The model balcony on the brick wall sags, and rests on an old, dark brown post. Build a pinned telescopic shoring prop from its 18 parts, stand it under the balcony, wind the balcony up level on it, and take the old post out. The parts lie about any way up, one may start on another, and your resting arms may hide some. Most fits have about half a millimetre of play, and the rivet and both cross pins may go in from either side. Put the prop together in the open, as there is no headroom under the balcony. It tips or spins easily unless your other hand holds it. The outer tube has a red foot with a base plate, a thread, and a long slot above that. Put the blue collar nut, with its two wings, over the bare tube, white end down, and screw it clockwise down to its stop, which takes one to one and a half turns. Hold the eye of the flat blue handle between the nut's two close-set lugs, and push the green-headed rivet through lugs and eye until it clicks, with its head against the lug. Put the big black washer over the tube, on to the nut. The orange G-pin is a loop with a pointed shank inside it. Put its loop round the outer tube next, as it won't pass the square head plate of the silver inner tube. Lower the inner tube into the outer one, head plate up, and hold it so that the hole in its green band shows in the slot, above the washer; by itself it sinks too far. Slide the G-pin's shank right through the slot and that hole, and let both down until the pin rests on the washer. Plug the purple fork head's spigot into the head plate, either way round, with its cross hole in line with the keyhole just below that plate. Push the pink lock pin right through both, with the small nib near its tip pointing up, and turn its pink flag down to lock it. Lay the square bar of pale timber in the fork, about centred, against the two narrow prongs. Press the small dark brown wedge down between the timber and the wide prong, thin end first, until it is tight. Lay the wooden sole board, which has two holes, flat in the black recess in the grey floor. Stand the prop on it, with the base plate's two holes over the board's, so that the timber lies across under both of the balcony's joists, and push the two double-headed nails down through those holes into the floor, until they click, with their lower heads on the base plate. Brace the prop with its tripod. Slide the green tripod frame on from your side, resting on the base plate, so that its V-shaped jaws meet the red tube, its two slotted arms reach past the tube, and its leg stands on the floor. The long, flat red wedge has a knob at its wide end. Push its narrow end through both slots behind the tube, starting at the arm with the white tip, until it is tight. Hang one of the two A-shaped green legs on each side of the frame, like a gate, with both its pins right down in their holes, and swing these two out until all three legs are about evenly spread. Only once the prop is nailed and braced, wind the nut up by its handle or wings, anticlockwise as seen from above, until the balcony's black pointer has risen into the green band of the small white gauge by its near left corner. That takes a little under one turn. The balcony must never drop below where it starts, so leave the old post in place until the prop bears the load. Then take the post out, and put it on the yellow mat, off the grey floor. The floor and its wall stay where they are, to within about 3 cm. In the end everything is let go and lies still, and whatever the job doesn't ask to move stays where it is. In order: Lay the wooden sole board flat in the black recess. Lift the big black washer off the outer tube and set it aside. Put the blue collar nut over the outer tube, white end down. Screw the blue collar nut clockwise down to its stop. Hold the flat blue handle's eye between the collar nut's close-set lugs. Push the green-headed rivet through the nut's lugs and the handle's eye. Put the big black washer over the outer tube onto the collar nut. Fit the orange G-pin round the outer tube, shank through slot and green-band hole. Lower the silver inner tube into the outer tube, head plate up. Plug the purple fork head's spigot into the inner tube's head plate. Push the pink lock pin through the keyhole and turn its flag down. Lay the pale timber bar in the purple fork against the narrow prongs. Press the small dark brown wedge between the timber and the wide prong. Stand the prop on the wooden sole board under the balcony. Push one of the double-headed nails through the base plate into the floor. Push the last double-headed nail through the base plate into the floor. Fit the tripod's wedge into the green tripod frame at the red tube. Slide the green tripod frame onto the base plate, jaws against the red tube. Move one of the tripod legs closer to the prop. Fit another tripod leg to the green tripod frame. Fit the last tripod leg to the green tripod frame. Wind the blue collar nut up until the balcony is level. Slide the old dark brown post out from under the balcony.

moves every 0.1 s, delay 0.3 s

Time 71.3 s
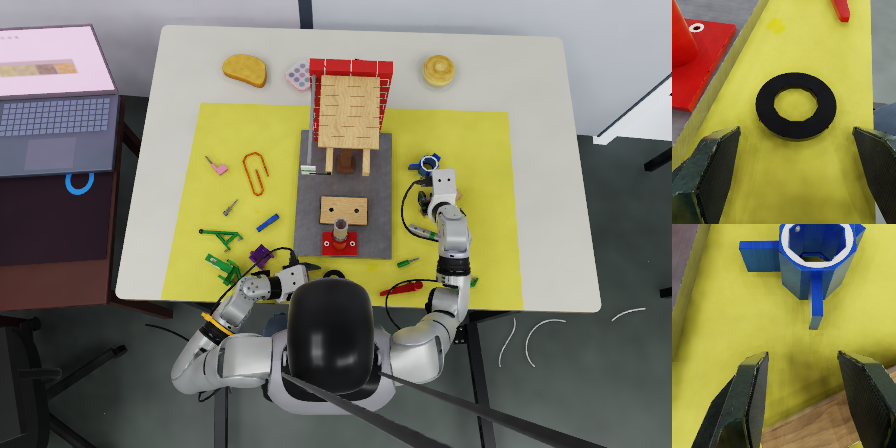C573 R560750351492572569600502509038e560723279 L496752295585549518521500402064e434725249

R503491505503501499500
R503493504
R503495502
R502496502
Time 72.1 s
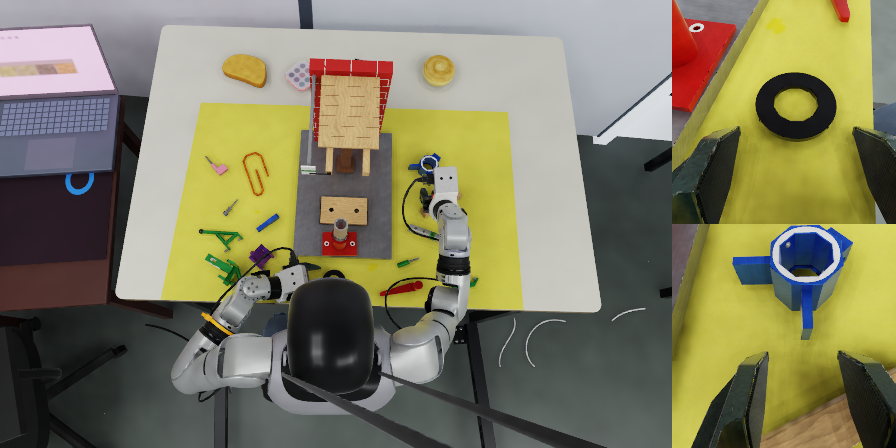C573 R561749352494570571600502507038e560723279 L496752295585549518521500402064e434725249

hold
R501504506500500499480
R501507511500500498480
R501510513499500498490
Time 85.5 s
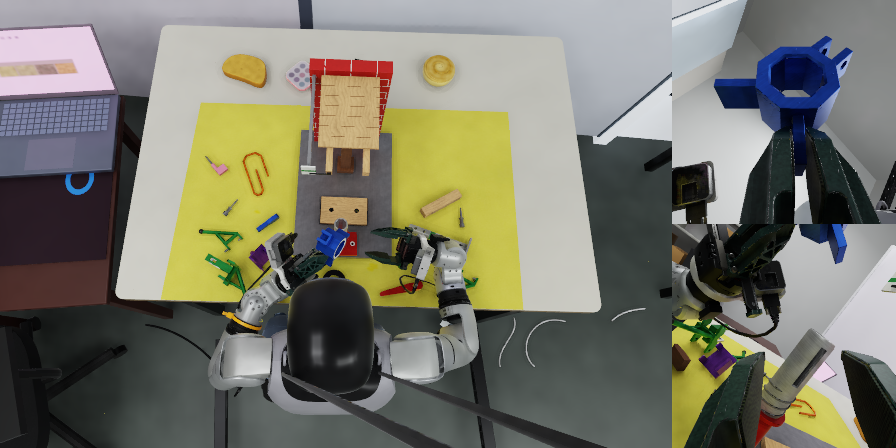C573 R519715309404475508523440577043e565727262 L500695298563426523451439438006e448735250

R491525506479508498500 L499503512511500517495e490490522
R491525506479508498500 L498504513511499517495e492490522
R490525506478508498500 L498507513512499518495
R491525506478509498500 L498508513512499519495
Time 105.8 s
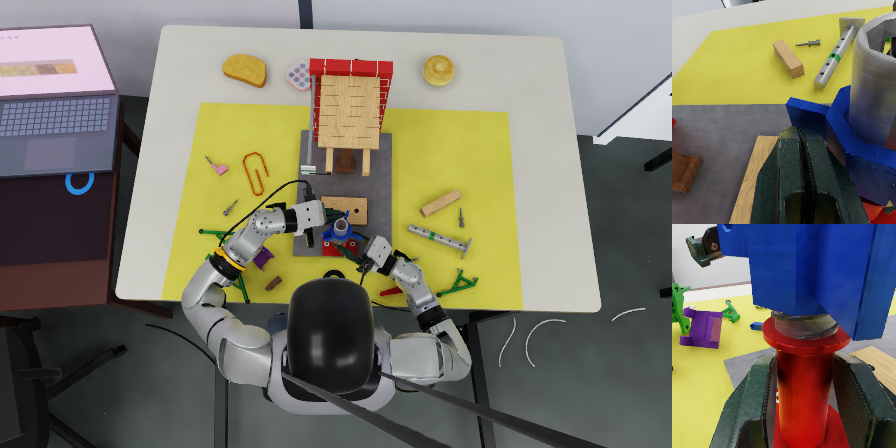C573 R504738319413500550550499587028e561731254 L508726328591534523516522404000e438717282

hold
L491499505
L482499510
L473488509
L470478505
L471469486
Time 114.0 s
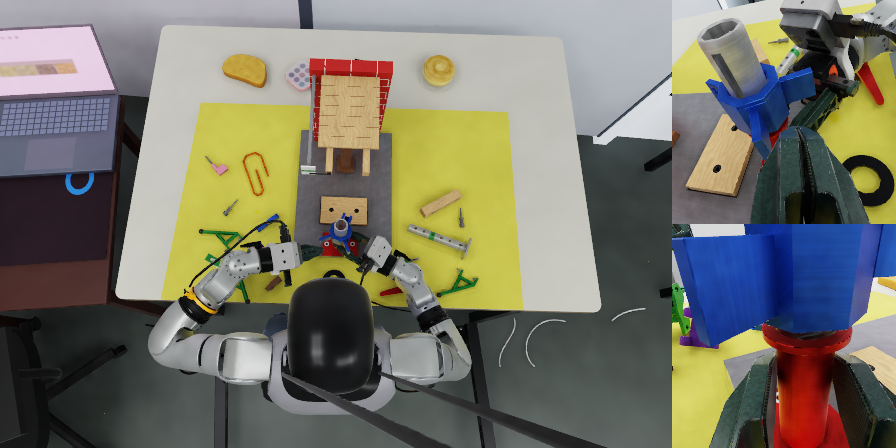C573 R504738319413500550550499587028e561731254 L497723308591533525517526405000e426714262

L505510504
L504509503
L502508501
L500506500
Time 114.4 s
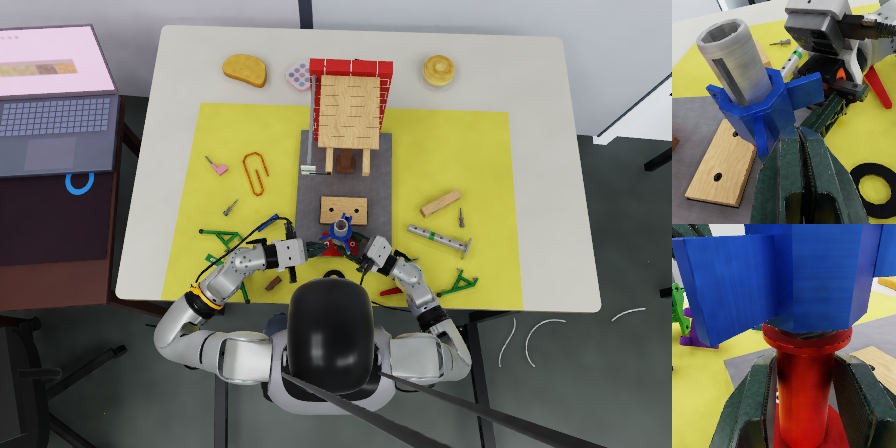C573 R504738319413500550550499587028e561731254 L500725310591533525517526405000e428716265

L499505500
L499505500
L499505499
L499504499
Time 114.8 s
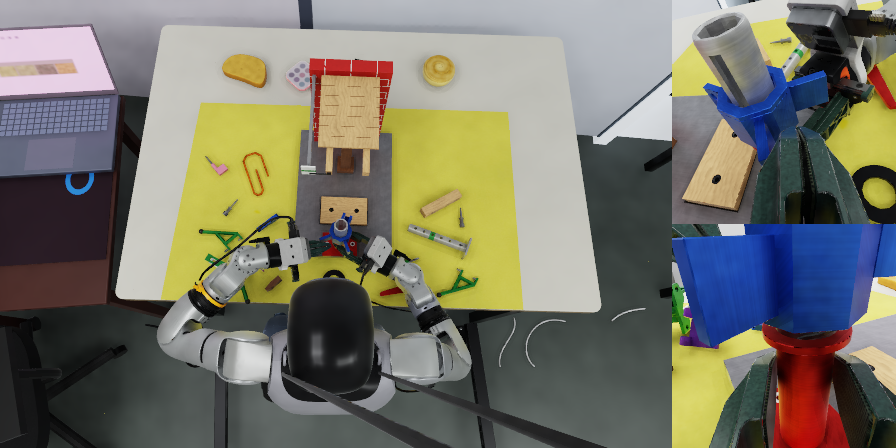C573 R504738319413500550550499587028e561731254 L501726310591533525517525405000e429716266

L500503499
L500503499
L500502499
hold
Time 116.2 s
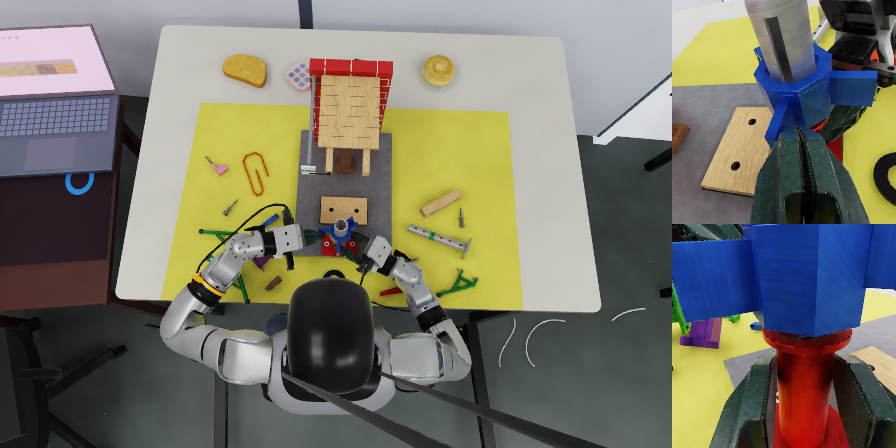C573 R504738319413500550550499587028e561731254 L498727318591534525517524404000e430717269

L503499507
L505498506
L506497507
L505498508
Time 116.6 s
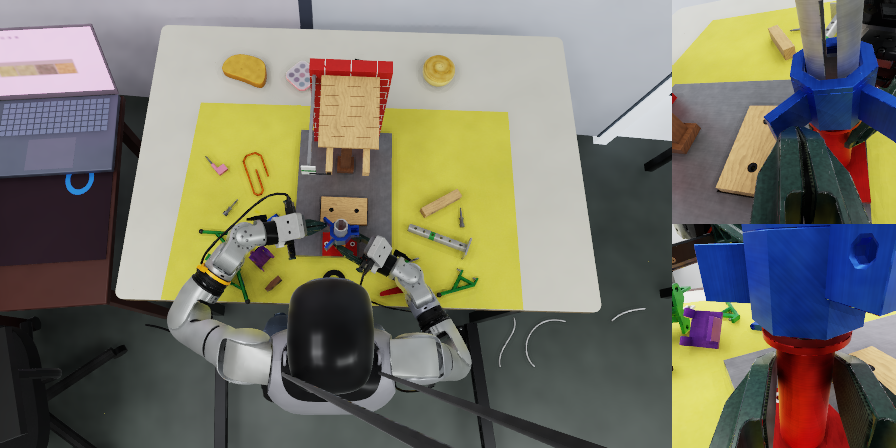C573 R504738319413500550550499587028e561731254 L498728322590535525518523404000e432717273

L505499507
L505499507
L503498504
L501498503
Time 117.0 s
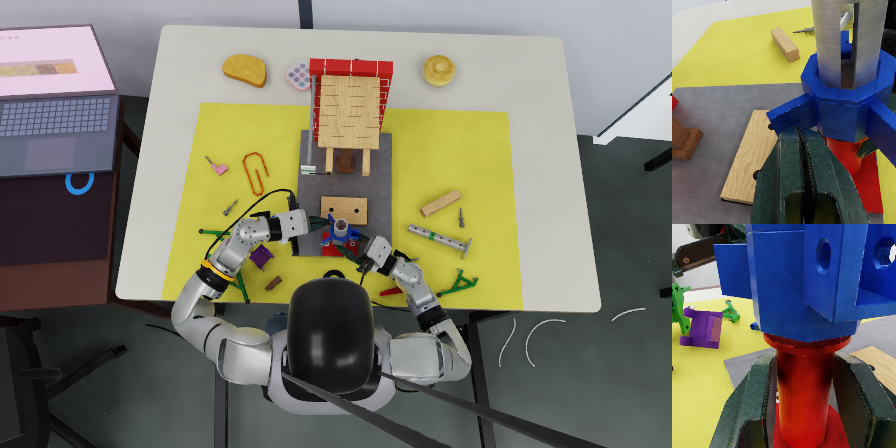C573 R504738319413500550550499587028e561731254 L500728324591534525517523404000e434718275

L501497501
L501497501
L501496501
L501496501
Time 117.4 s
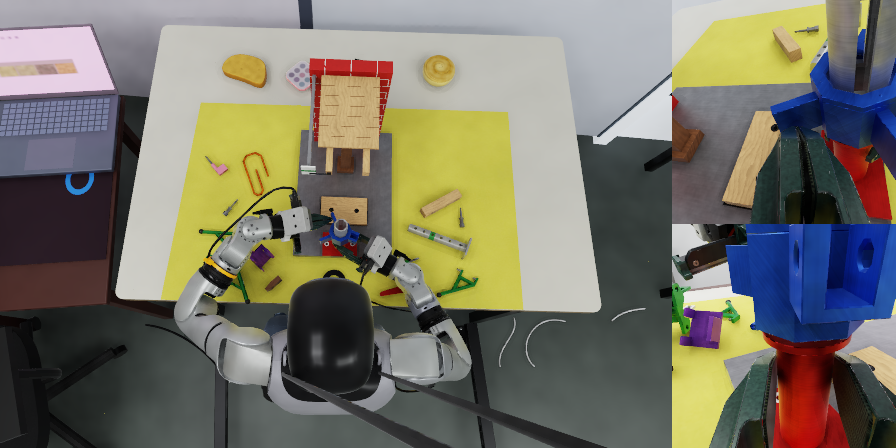C573 R504738319413500550550499587028e561731254 L501729326591535525517523404000e435718276

L501497501
L501498500
hold
hold
hold
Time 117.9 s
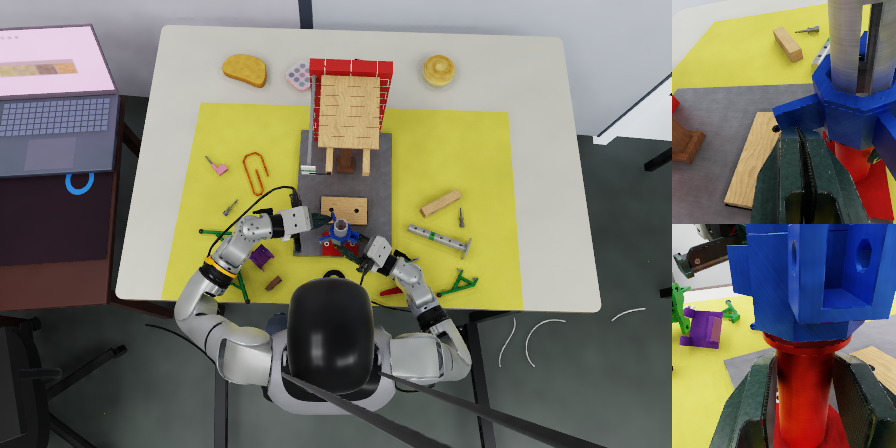C573 R504738319413500550550499587028e561731254 L501728326591535525517523404000e435718277

L489499501
L478499501
L473496489
L476493475
L484490471
L489488469501501496500
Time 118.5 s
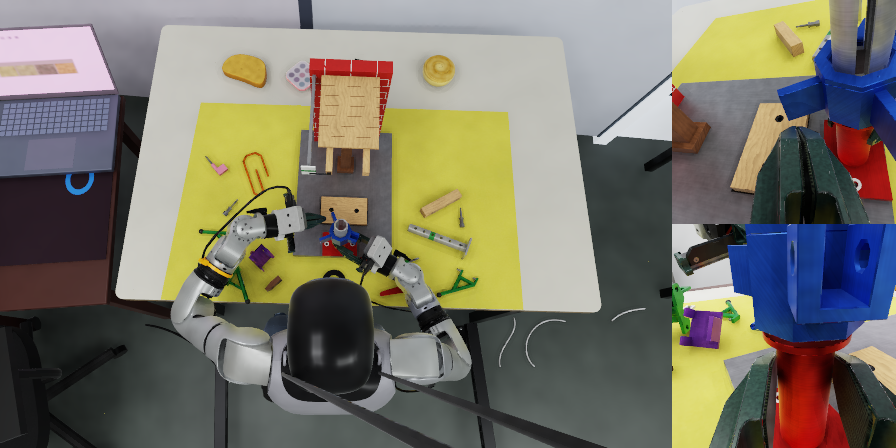C573 R504738319413500550550499587028e561731254 L496729326590536525517524404000e433717274

L489488467501500496500
L488488463501500497500
L494488475502501497500
L510494488502501498500
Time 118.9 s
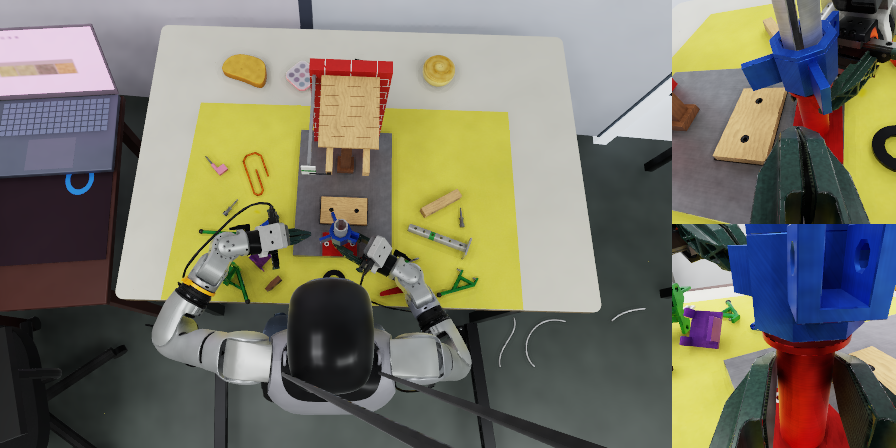C573 R504738319413500550550499587028e561731254 L489728315590536525518522404000e427714264

L521501496
L524510495
L519513494
L514511499
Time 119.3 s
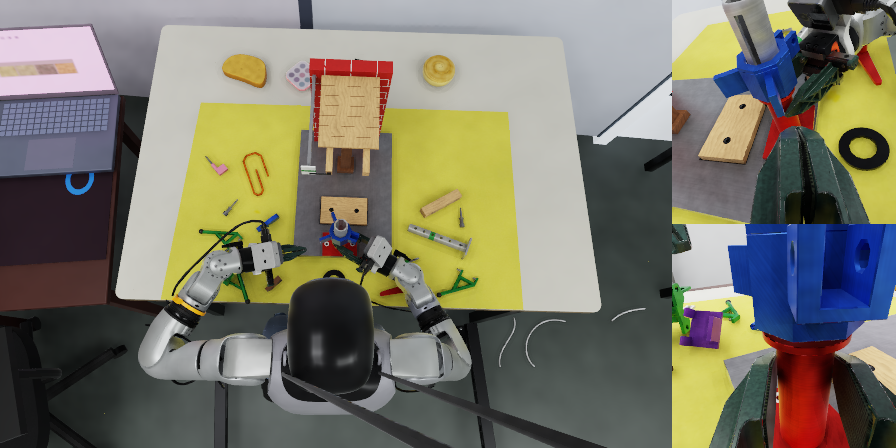C573 R504738319413500550550499587028e561731254 L489724308591533526518525405000e424711257

L511508503
L508506505
L505507505
L505507504
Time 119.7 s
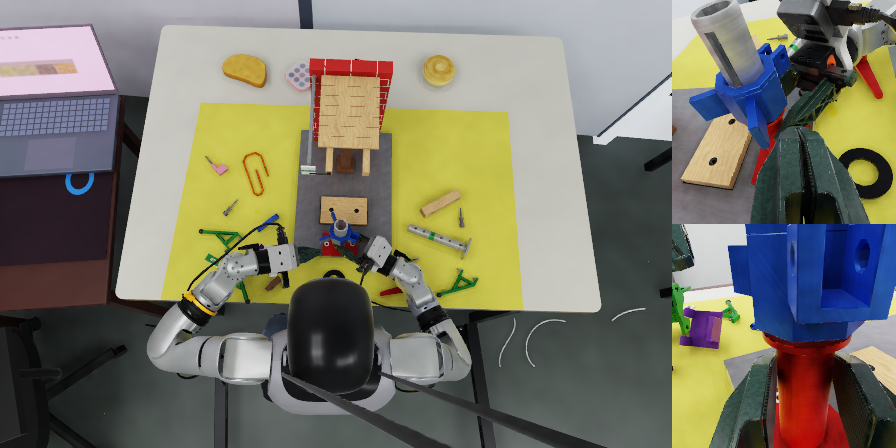C573 R504738319413500550550499587028e561731254 L496726307591532525518525405000e426714260

L505506505
L505506505
L503506504
L501506501
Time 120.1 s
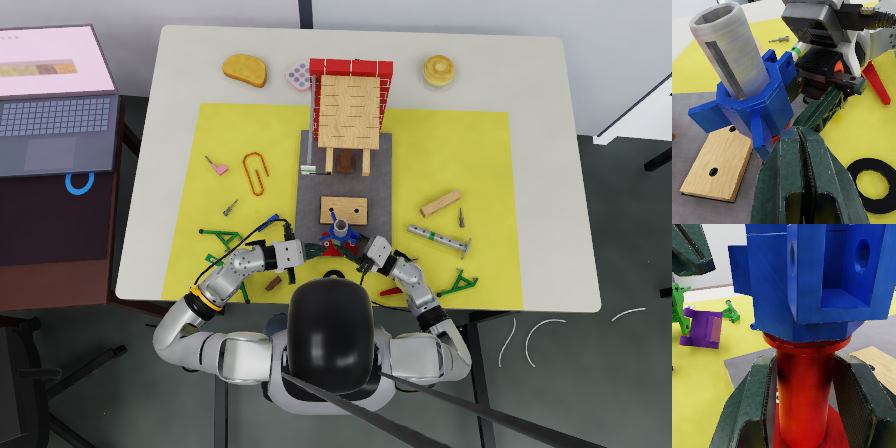C573 R504738319413500550550499587028e561731254 L499726309591533525517525405000e427716264

L499505500
L499504500
L499504500
L499504500
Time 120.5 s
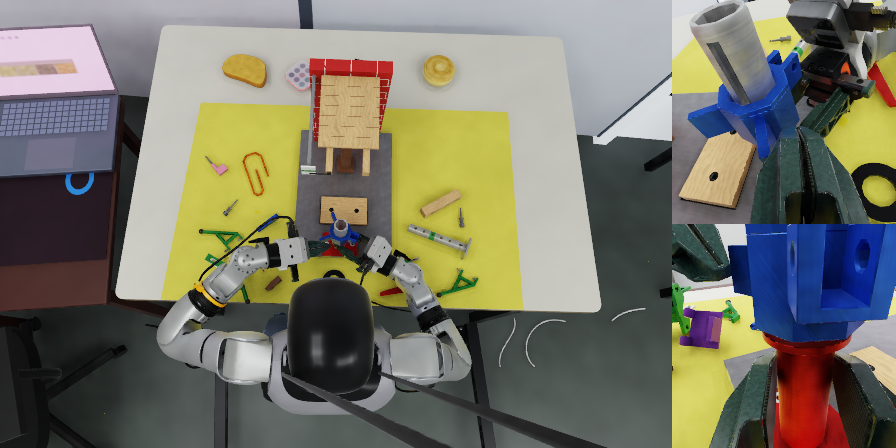C573 R504738319413500550550499587028e561731254 L500727310591533525517524404000e428717265

L499503500
L500502499
hold
hold
hold
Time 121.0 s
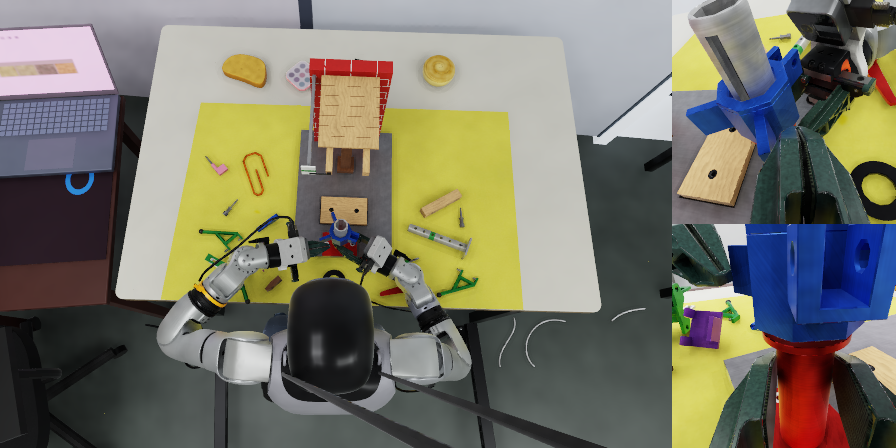C573 R504738319413500550550499587028e561731254 L500727310591533525517523404000e428717265

L495501507
L491501514
L491500521
L494498524
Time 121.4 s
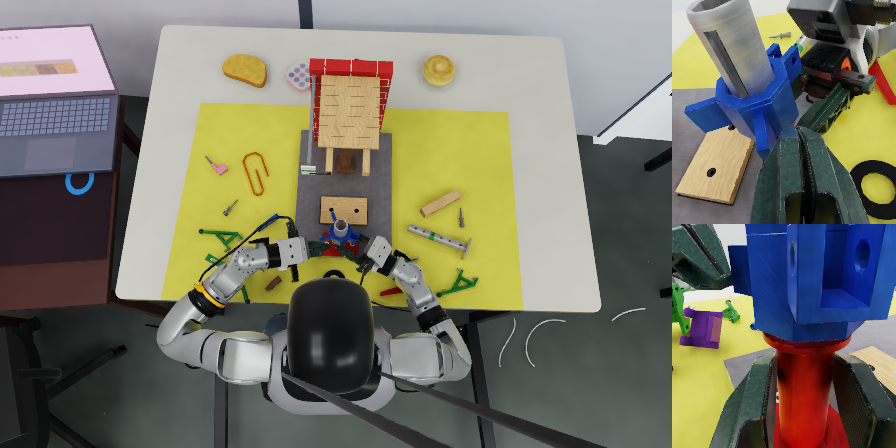C573 R504738319413500550550499587028e561731254 L500728311591534525518523404000e429717266

L498499523
L501501520
L502501516
L501500510
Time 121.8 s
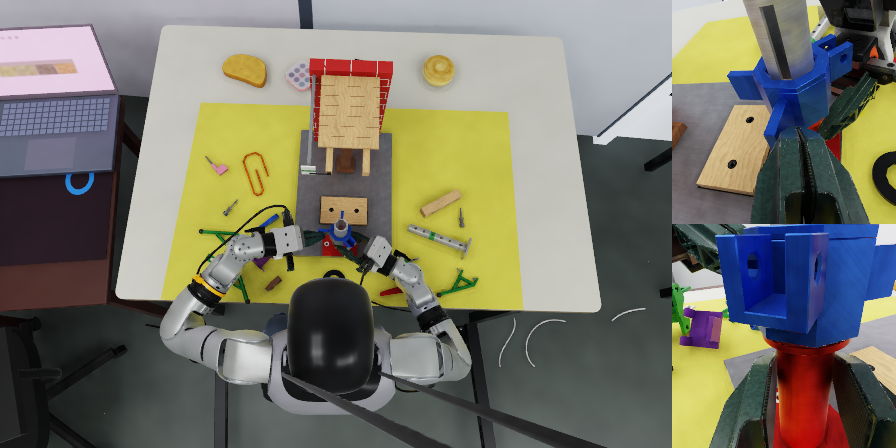C573 R504738319413500550550499587028e561731254 L498728317591534525518523404000e430717269

L502499507
L505498506
L506498507
L505498508
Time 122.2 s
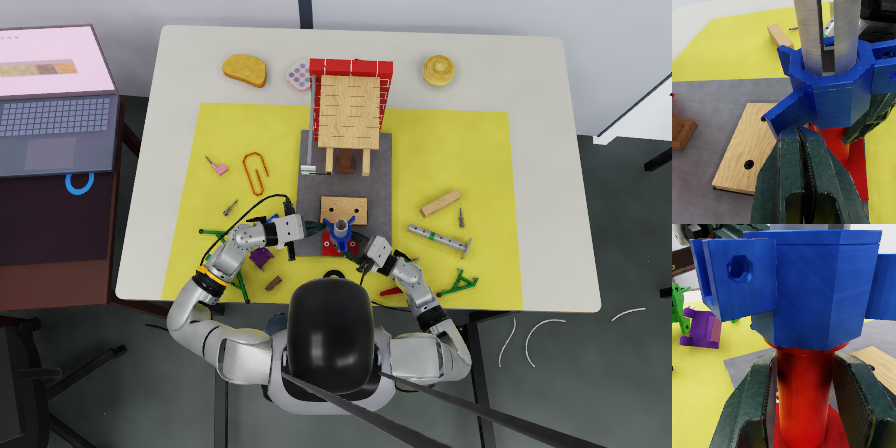C573 R504738319413500550550499587028e561731254 L498729322591534525518522404000e432718272

L505499508
L504499507
L502499505
L501498503
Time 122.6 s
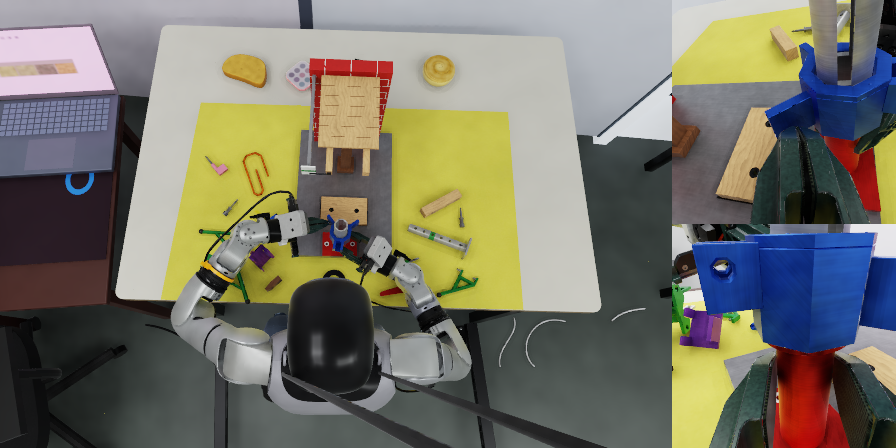C573 R504738319413500550550499587028e561731254 L500729324591534525518522404000e434718274

L501497501
L501496501
L501496501
L501496501
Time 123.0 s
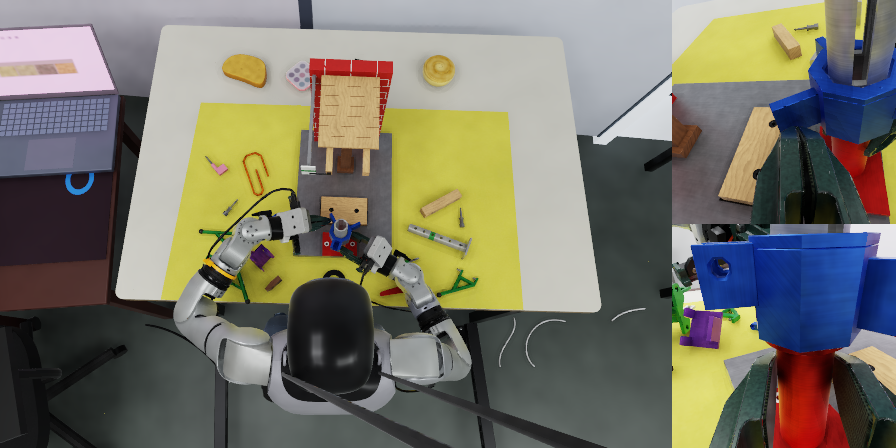C573 R504738319413500550550499587028e561731254 L500730325591534525518522404000e434718276

L501497501
L501498500
L500498500
hold
hold
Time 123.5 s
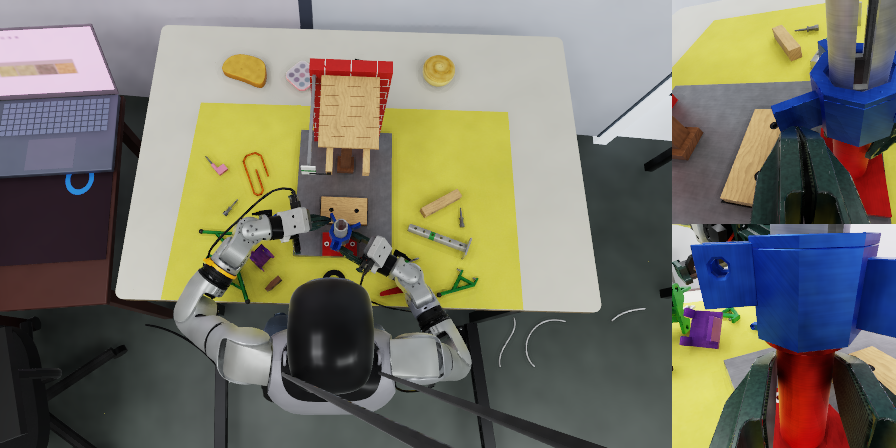C573 R504738319413500550550499587028e561731254 L501729325591534525518523404000e435718276

R500501500500500500514
R500500500500500500512
R500501500500500500509
R500503500
R500503500
R500503500
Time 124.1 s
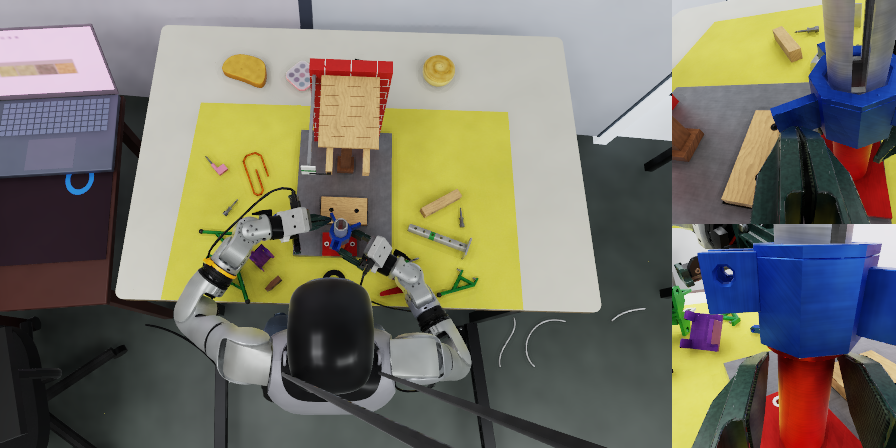C573 R504737319413498549549499587038e561731255 L501729326591534525518523404000e435718276

R500502500
hold
hold
hold
hold
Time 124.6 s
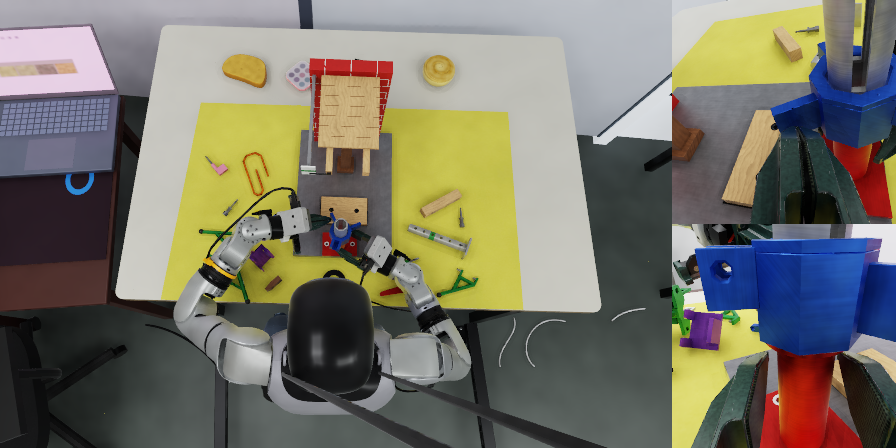C573 R504738319413499550550499587038e561731254 L501729326591534525518523404000e434718276

R507501496 L490500501
R514501492 L479500501
R520500490 L470505503497495502500
R522496491 L468508503493492505500
R514495494 L467512503490489508500
R507495498 L468515502488487510500
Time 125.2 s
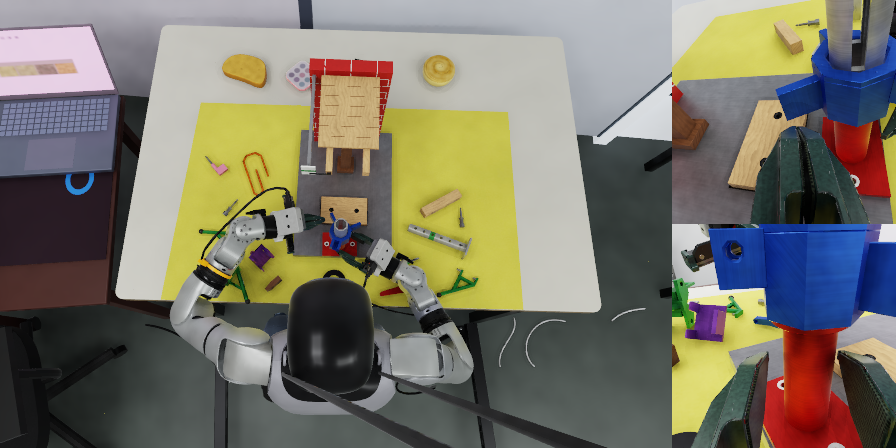C573 R506739317413500549549500587038e562730253 L496730326590536525518523404000e433717274

R502495500 L467518501487486511538
R502497500 L467518502486485512538
R502497500 L466519502486485512527
R502497500 L465519502486485512508
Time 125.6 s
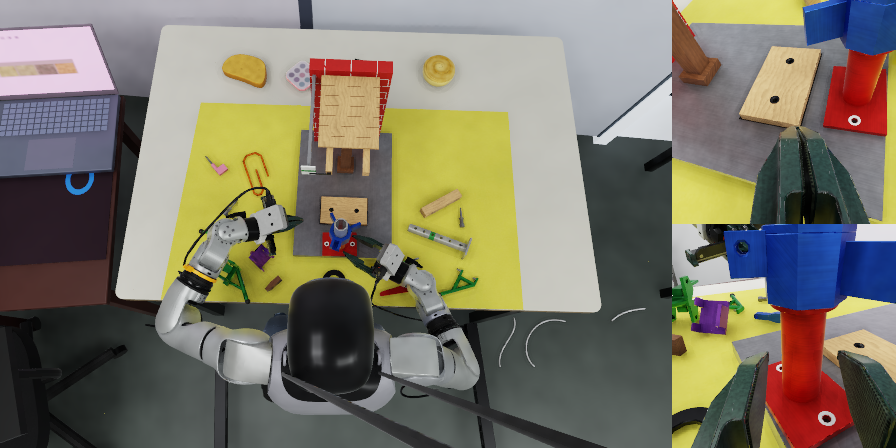C573 R510739315413500549549500587038e564728250 L484734327581549532528516405006e428712271

R501498500 L467517502488486511500
L471516501489487510500
L475515501490489508500
L484510500493493505500
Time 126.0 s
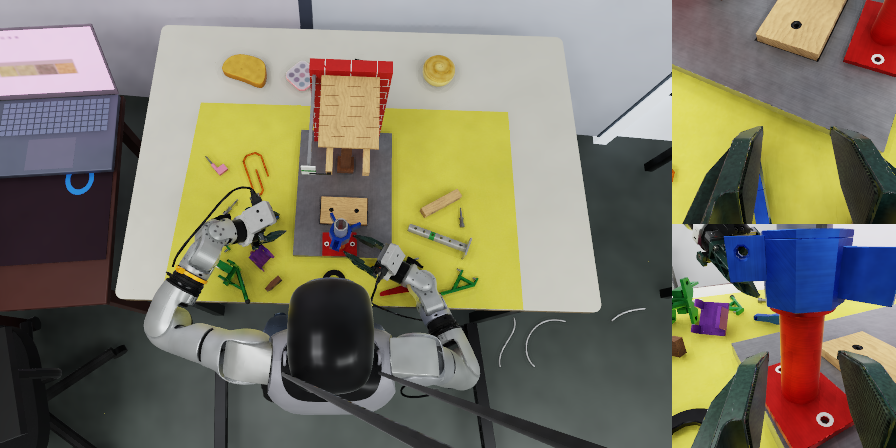C573 R511738315413499550550500587038e564728250 L472740327566566536542507409038e425708269

L486509500495494504500
L486508500495494504500
L486508501495494504500
L487507501496495504500
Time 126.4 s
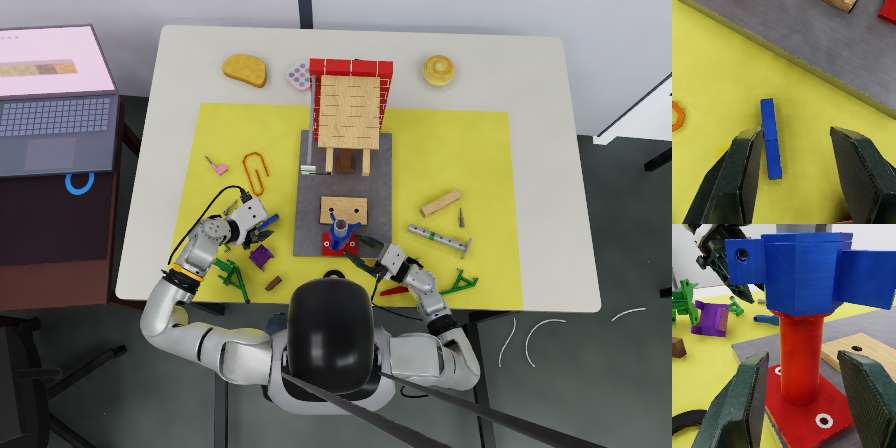C573 R511738315413499550550499587038e565728250 L465744327556575535550503414038e425706270

L488507500496495504500
L488506500496495504500
L488506501496495503500
L488506501497496503500
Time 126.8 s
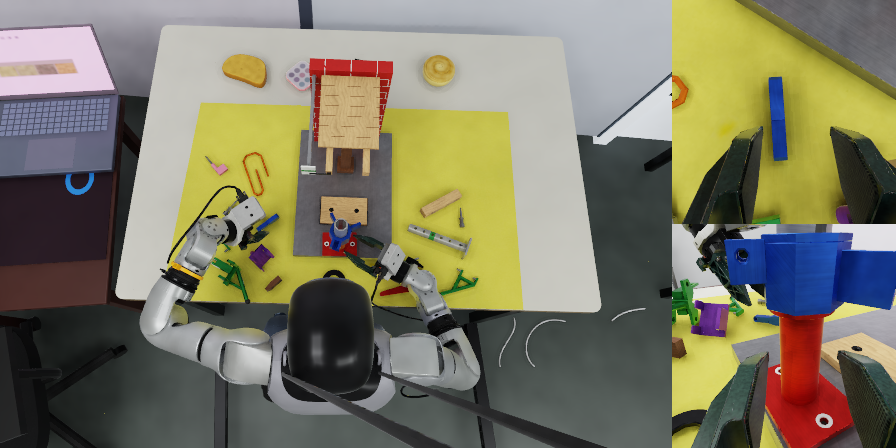C573 R511738315413499550550499587038e565728250 L462746327552578534554501416038e425705270

L491505501498497502500
L494503501
L495502501
L495502501
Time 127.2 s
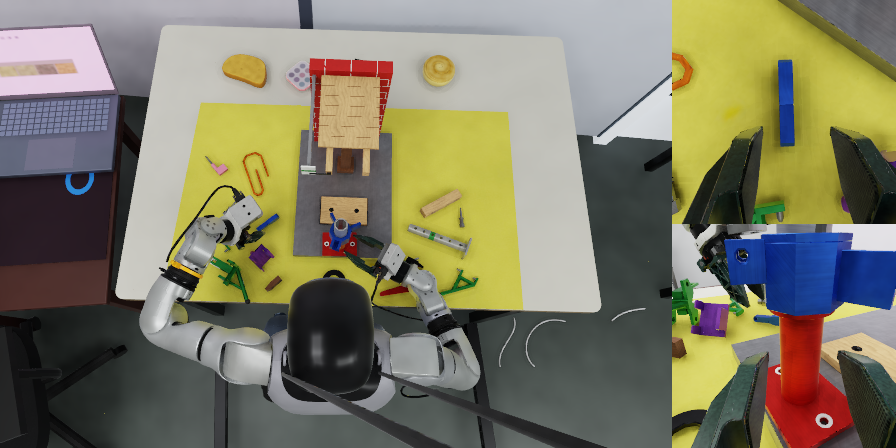C573 R511738315413499550550499587038e565728250 L459747327548581534557500418038e425705271

L496502500
L496502500
L497502500
L497502500
L498501500
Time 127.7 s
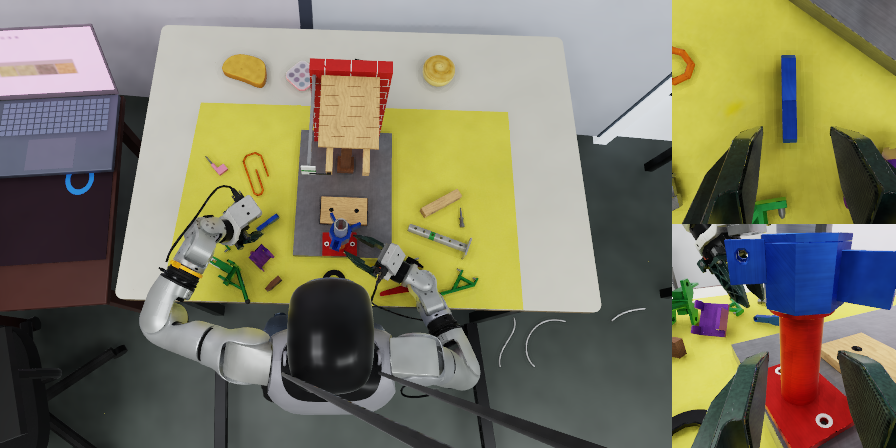C573 R511738315413499550550499587038e565728250 L459747327548581533558500419038e425705271

hold
hold
hold
L502506502500500500485
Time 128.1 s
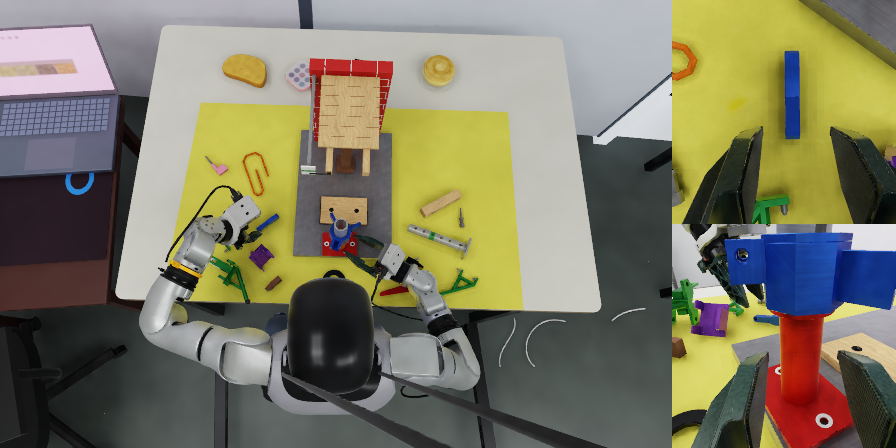C573 R511738315413499550550499587038e565728250 L458748327547582534559500419038e425705271

L505511504499499500485
L505513506499499501492
L505510506
L503508504
L503507504
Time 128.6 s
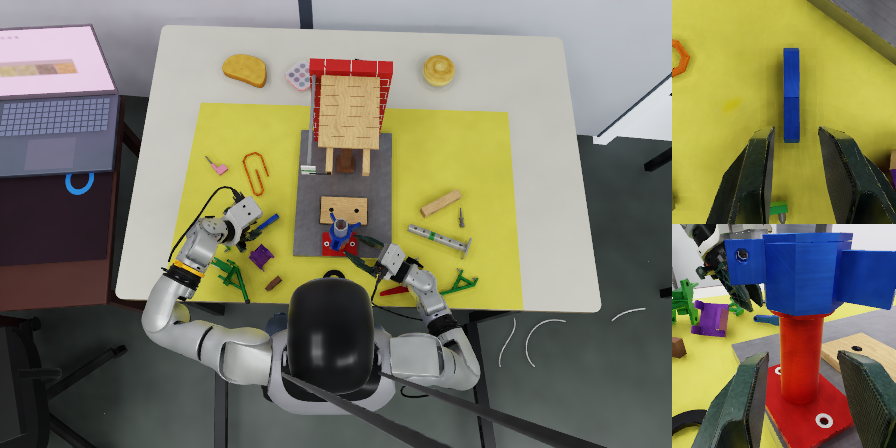C573 R511738315413499550550499587038e565728250 L459750328547582533559499419025e425706271

L504506504
L505505505
L505505505
L504503504
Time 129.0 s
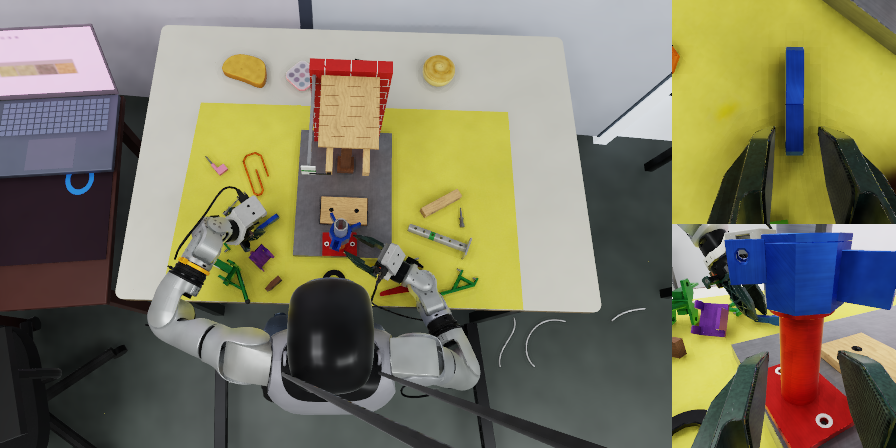C573 R511738315413499550550499587038e565728250 L460753329545583532560498420024e427708273

L503501502
L502501500
L502501500
L502501500
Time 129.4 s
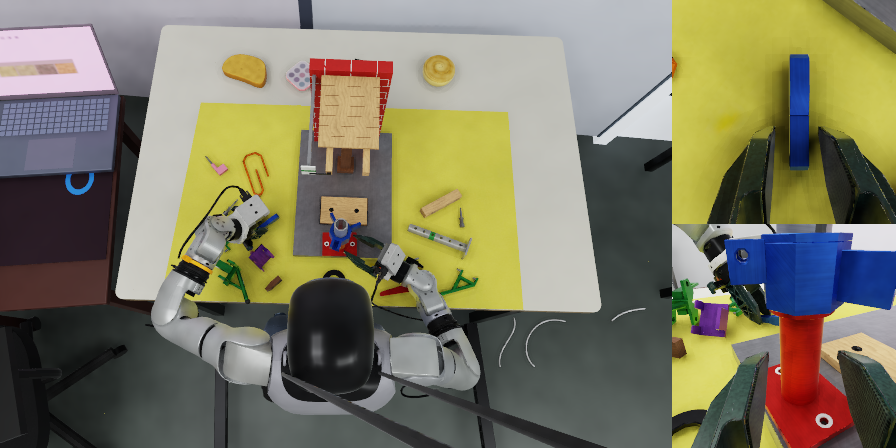C573 R511738315413499550550499587038e565728250 L461755330546583533559499420024e428709274

L502501500
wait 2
L501501500500500500476
L500501499500500500476
L500501499499500499490
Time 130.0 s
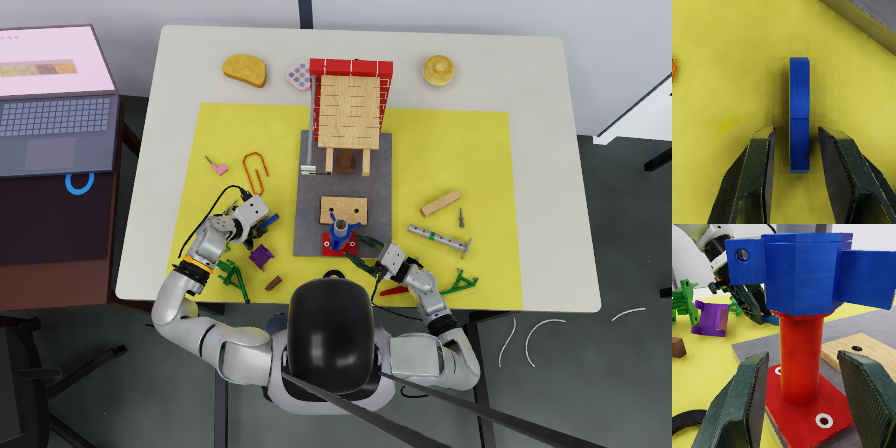C573 R511738315413499550550499587038e565728250 L461755330546583533559500420024e428709274

L500501499499500499491
L500501499499500499491
L500501499499500500491
hold
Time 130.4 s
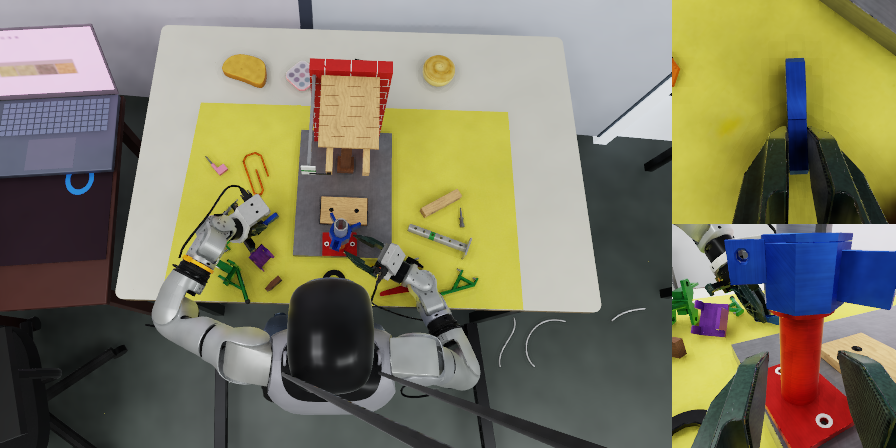C573 R511738315413499550550499587038e565728250 L461755331545582534559500420010e428709274

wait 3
R513498492500498501491 L501490499500500499491
R525495484499497501491 L502480498
R529493484499498501495 L503475499501500498491
R515480488497493504500 L513469498505502490491
R503467490495487506500 L520468494507503483491
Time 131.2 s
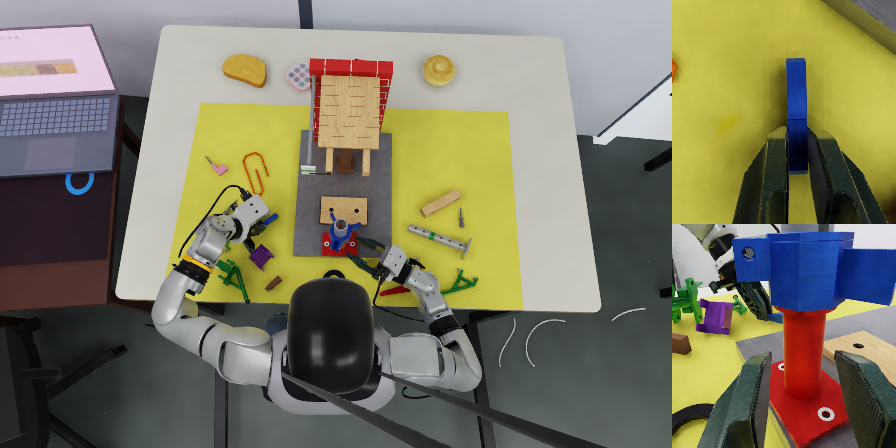C573 R513738313412500548548500588033e566727249 L461754330545583532560498420010e428709274

R494461491491483507500 L525467491508503478491
R490460493490483507500 L528464492510504476491
R488460494489483507500 L528463492510504476491
R488462495489483507500 L528463492510503476491
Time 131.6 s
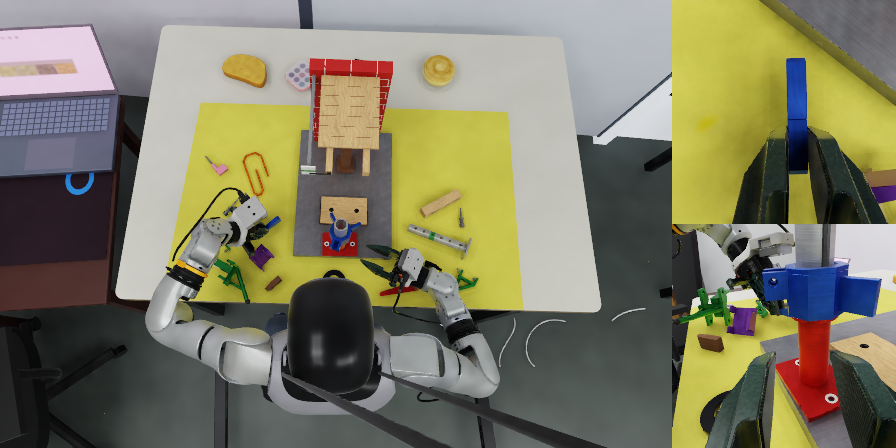C573 R518731308408499538538506592031e572721248 L464748326555578531559491419010e426708271

R488462495489482507500 L528464492510503475491
R488462495489483507500 L527465491510503475491
R488463494488483506500 L526465490510503476491
R488463494488482506500 L525465488509504476491
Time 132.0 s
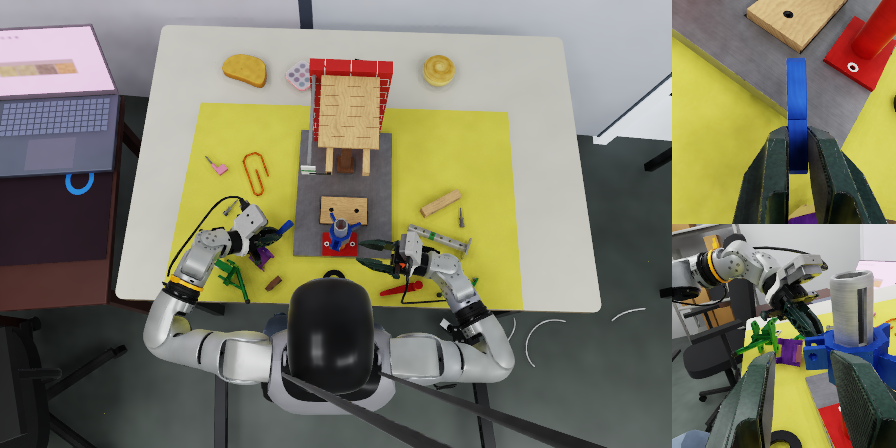C573 R514717306402495517516519597031e576714256 L473740321575558533552480417010e425711264

R493477497491489504500 L525465487509504476491
R499492501494496502500 L525466487509503476491
R502500503 L525467486509503477491
R502500504 L524468485508503477491
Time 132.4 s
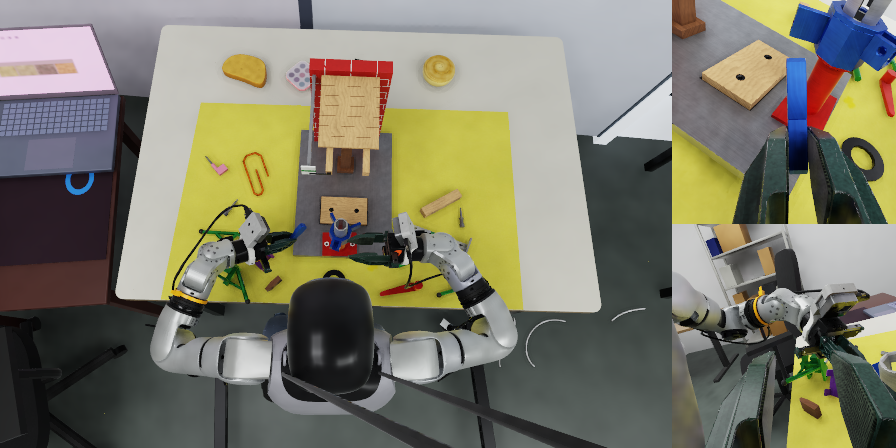C573 R509704304401489496493529595031e577710265 L482732316588532534543472414010e427716259

R502499504 L523468485508503477491
R502499504 L523470483507503476491
R502498503 L515478488505503484491
R501498502 L514480488505503486491
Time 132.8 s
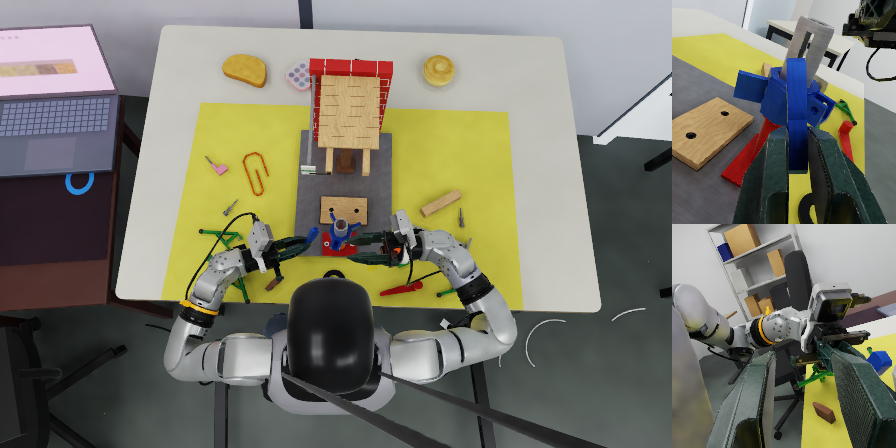C573 R508703303401488494490533594031e577710266 L491723312594505533532467411010e431722255

L514481488505503486491
L515479488505502485491
L510486491504501491491
L508488492504501492491
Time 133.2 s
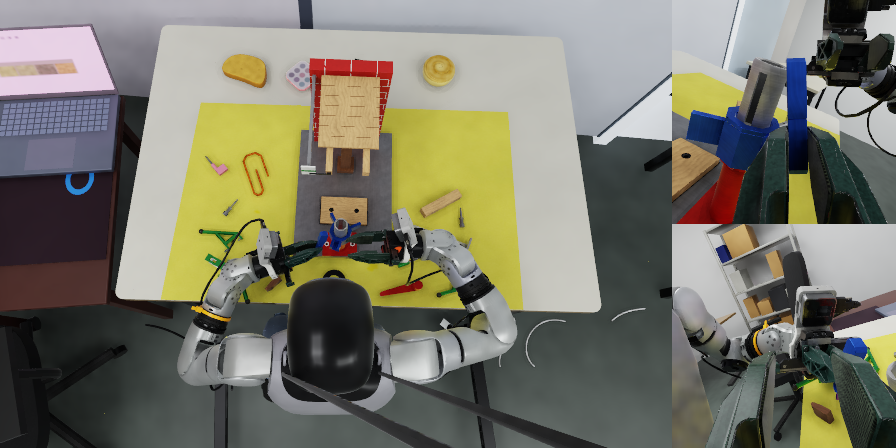C573 R509703304401487495491533594031e577710266 L497717308594484530523465409010e436727252

L508489493503501492491
L508488492503501492491
L507490492503501493491
L507489492503501493491
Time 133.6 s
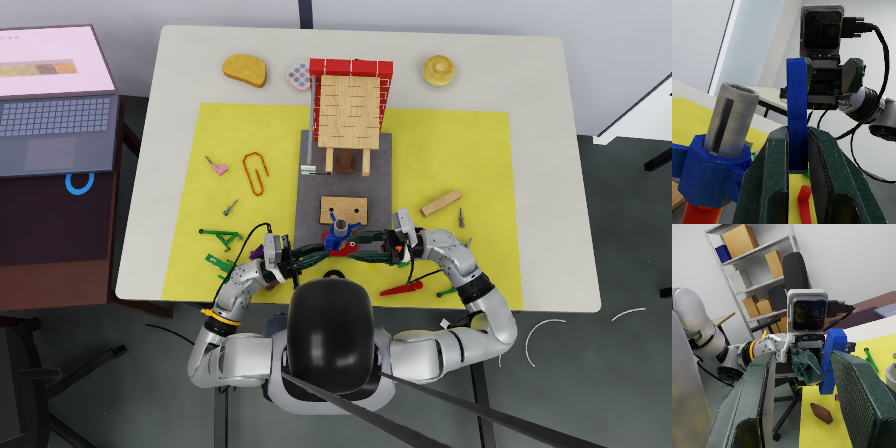C573 R509703304401487495491533594031e577710267 L500713306592474528518465408010e439730251

L507489493503501493491
L506489493503502493491
L505491494503501494491
L503493495503501496491
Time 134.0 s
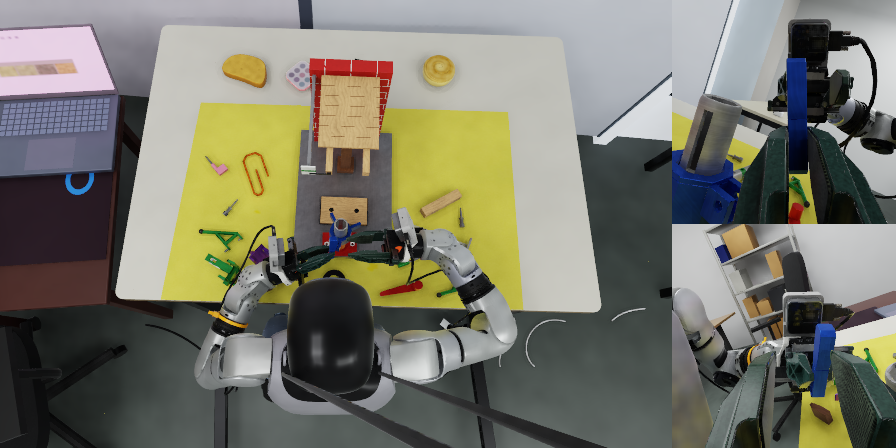C573 R509703304401487495491533594031e577710267 L503711304590465527515465407010e442732250

L501495497
L501496497
L501496497
L501495497
